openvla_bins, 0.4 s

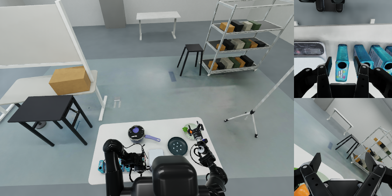R 447 245 1251, -7 -71 70, 71 -53 -47, 88. L -45 591 1064, 2 57 82, -100 5 -1, 52. Camera 1296, -3 -69 -73

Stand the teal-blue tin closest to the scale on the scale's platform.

128 128 128 128 128 128 255 129 136 132 130 135 134 148
